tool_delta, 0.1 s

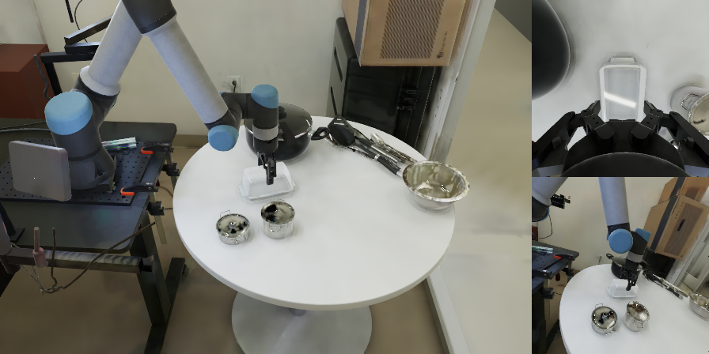R -3 902 1124, 0 100 0, 29 0 -96, 85. Camera 968, 0 63 78, 100 0 0

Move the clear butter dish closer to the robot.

R501501505500500500500
